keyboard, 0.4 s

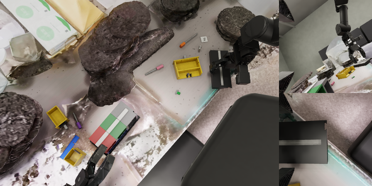R 396 928 407, 0 100 0, -100 0 3, 106. L -98 719 45, 56 -9 82, -36 86 35, 102. Camera 946, 0 95 31, 100 0 0

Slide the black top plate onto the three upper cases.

R> f10 L> x1
